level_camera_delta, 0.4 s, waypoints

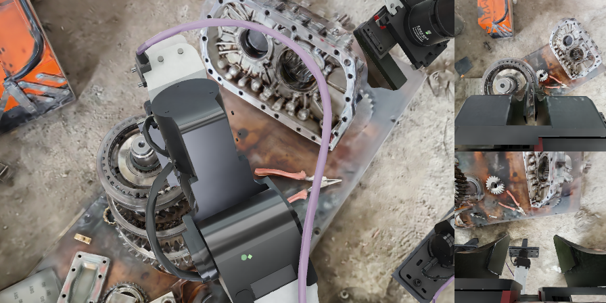R 250 630 414, -34 88 34, 70 0 71, 87. L -59 544 251, -34 56 76, 91 -2 42, 7. Camera 1049, 0 92 39, 100 0 0

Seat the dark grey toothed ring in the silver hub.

R500500500 L502506502502500501493
